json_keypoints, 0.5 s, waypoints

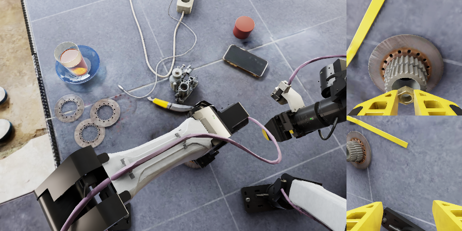R 170 -246 111, 0 47 -89, 25 -86 -45, 49. L 153 -43 51, 1 0 -100, -86 -51 -1, 15. Camera 59 34 694, 30 -4 -95, -12 -99 0
{"right": {"points": [170.9, -302.1, 217.5, 161.5, -216.6, 127.0, 179.1, -276.0, 95.7]}, "left": {"points": [151.8, -43.2, 170.6, 137.8, -51.8, 50.5, 167.9, -33.9, 50.8]}}

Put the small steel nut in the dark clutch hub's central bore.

{"right": {"points": [170.9, -302.1, 217.6, 161.6, -216.9, 126.8, 179.0, -275.6, 95.9]}, "left": {"points": [152.6, -44.2, 166.0, 141.6, -51.7, 45.8, 166.4, -37.0, 46.1]}}
